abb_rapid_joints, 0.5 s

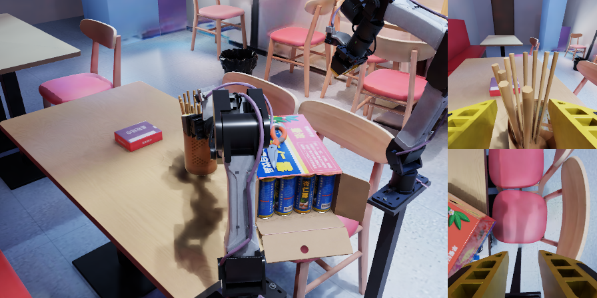R joints -12 74 86 -77 -4 -10, 274 -356 263, 44 -2 -90, -2 -100 1, 30. L joints -38 103 50 49 -26 -4, 438 62 200, 98 -21 -5, -21 -98 5, 52. Camera -406 728 729, 64 -58 -51, -67 -74 0
T_ROB_R: MoveAbsJ [-12.1,74.3,86.4,-76.8,-4.2,-10.0], vmax, fine, tool0;
T_ROB_R: g_MoveTo 30.3;
T_ROB_L: MoveAbsJ [-37.8,103.1,50.3,49.5,-25.8,-4.1], vmax, fine, tool0;
T_ROB_L: g_MoveTo 51.9;

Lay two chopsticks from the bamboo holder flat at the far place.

T_ROB_R: g_MoveTo 29.6;
T_ROB_L: MoveAbsJ [-38.2,102.9,50.0,49.1,-26.0,-4.1], vmax, fine, tool0;
T_ROB_L: g_MoveTo 35.6;
